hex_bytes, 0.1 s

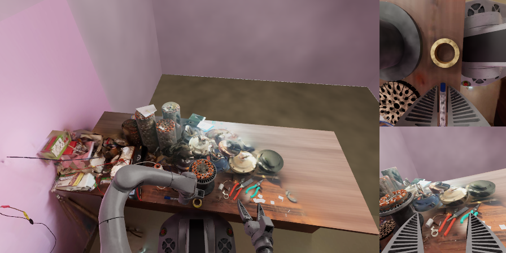R 275 1022 412, -1 35 94, 97 23 -7, 98. L -57 1200 513, -9 98 19, -14 17 -98, 18. Camera 1221, -2 73 68, 100 2 0

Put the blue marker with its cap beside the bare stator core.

7FF82F83C8647B273B5ED7FE80580080080C800AA7
